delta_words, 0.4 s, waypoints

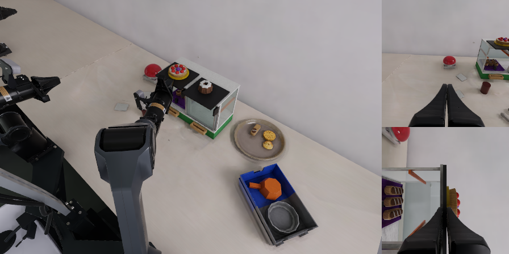R -78 500 607, 24 1 97, 0 -100 0, 5. L -459 456 566, 60 23 77, 79 1 -62, 0. Camera 698, 0 78 63, 100 0 0

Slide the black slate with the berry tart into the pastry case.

R up 2 tipaway 0 close 5 L right 0 tipaway 0
